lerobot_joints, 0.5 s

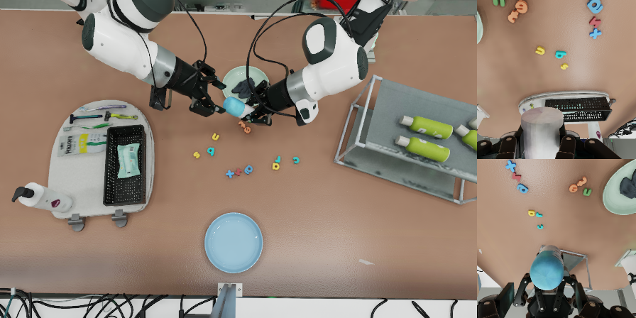R joints 16 5 24 -115 53 140 94, 469 -20 345, 1 71 -71, -100 1 0, 74. L joints -27 9 -10 -119 -64 140 -80, 468 44 270, -1 -71 -71, 100 -1 -1, 38. Camera 882 21 1035, -33 0 -95, 0 100 1
{"right_j1.pos": 15.8, "right_j2.pos": 5.3, "right_j3.pos": 23.6, "right_j4.pos": -114.7, "right_j5.pos": 52.6, "right_j6.pos": 139.6, "right_j7.pos": 93.7, "right_grip.pos": 83, "left_j1.pos": -26.9, "left_j2.pos": 9.1, "left_j3.pos": -9.9, "left_j4.pos": -119.1, "left_j5.pos": -63.8, "left_j6.pos": 140.2, "left_j7.pos": -79.7, "left_grip.pos": 43}

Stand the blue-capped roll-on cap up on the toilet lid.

{"right_j1.pos": 16.6, "right_j2.pos": 7.3, "right_j3.pos": 24.0, "right_j4.pos": -114.4, "right_j5.pos": 52.7, "right_j6.pos": 141.6, "right_j7.pos": 93.4, "right_grip.pos": 83, "left_j1.pos": -26.9, "left_j2.pos": 9.1, "left_j3.pos": -9.9, "left_j4.pos": -119.1, "left_j5.pos": -63.8, "left_j6.pos": 140.2, "left_j7.pos": -79.7, "left_grip.pos": 0}
